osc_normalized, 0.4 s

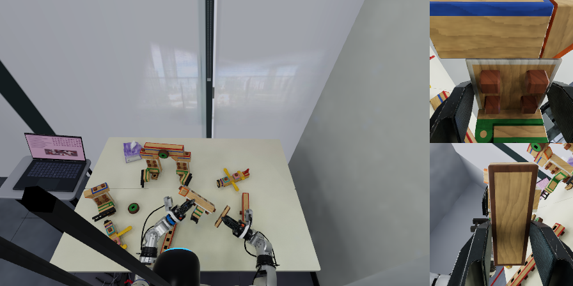R 300 -136 151, 47 83 31, 60 -4 -80, 31. L 364 -8 187, 53 -76 37, -58 -2 81, 63. Camera -62 -68 1000, 68 -4 -73, -3 -100 2

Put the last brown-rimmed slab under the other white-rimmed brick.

[0.000, -0.002, 0.003, 0.002, 0.009, -0.003, 1.00, 0.004, 0.003, -0.003, 0.000, 0.002, 0.005, 0.46]
